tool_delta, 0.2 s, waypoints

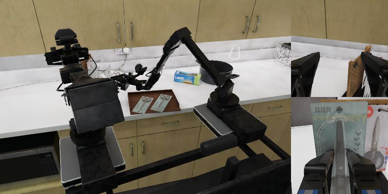R -189 540 1069, -97 -11 22, 22 -2 97, 18. L -327 281 823, -43 -5 90, 90 0 43, 65. Camera 747, 0 53 85, 100 0 0

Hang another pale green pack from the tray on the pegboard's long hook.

R494497500500500501494 L501500500500500500500
